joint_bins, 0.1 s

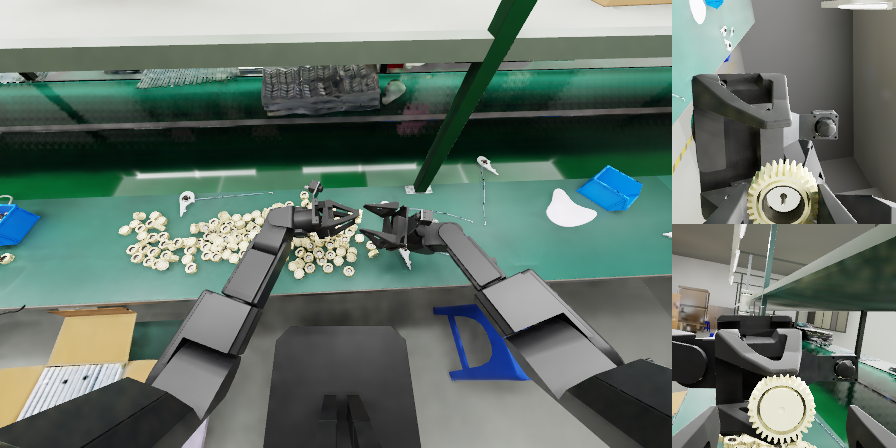R joints -14 21 26 -73 8 56 -55, 476 -49 218, 13 93 36, 97 -19 14, 59. L joints 9 -8 -20 81 102 -12 -69, 479 -19 223, 6 -99 8, -13 7 99, 30. Torso joints 20. Base. Camera 218 24 645, 50 0 -87, 0 -100 0

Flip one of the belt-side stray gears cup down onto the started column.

128 127 128 128 127 128 130 152 128 128 128 128 128 128 128 59 128 128 128 128
